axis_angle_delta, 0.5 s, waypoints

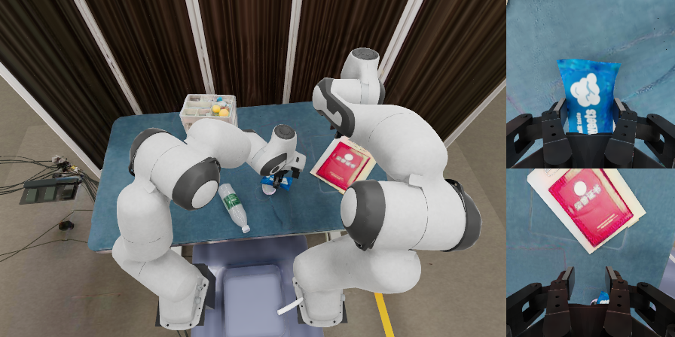R 469 -329 302, 0 0 -100, -97 -23 0, 36. L 387 -127 78, -1 0 -100, -95 32 1, 50. Camera -164 -34 1118, 51 1 -86, -2 -100 -2

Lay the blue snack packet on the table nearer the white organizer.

right position: 0.0 0.0 0.0; rotation: 0.00 0.27 -0.96 0.1; gripper: 3.6
left position: 9.3 1.2 -0.1; rotation: 0.00 0.00 -1.00 37.3
